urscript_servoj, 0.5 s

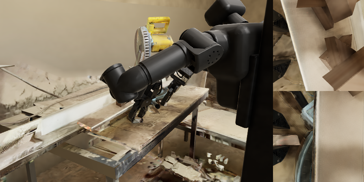R joints -47 -29 48 -96 -93 68 -50, 506 -44 20, 43 24 -87, 50 -87 0, 36. L joints 151 114 127 -129 119 17 77, 385 242 18, 41 9 -91, 24 -97 1, 60. Camera -603 851 516, 81 -51 -29, -53 -85 0
servoj([-0.8158, -0.4981, 0.8444, -1.6779, -1.6296, 1.1789, -0.8695]) # right
rq_move(170) # right
servoj([2.6299, 1.9926, 2.2220, -2.2513, 2.0854, 0.2958, 1.3372]) # left
rq_move(113) # left

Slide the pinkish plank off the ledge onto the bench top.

servoj([-0.9037, -0.5313, 0.8243, -1.7244, -1.7749, 1.3417, -0.9125]) # right
rq_move(7) # right
servoj([2.6187, 1.8206, 2.2710, -2.4145, 2.1723, 0.3590, 1.3210]) # left
rq_move(114) # left
